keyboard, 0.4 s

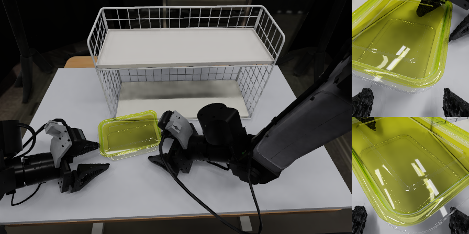R -31 448 263, -83 47 30, 35 1 94, 78. L -172 438 227, 76 45 47, 55 -4 -84, 65. Camera 464, 2 78 63, 100 -2 0

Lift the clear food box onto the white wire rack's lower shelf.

R> a8 r9 s1 i1 e1 j2 x1 L> d14 f2 w1 k1 x1
